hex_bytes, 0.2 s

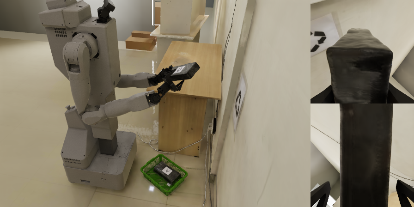R 148 689 1318, 74 -50 45, 59 80 -10, 88. L 122 721 1403, 59 -54 -60, -60 -79 11, 49. Base. Head 25 40. Camera 1707, 0 56 83, 100 0 0

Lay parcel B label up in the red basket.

8047F581180680F80A002800800800800800800F04800800800800800
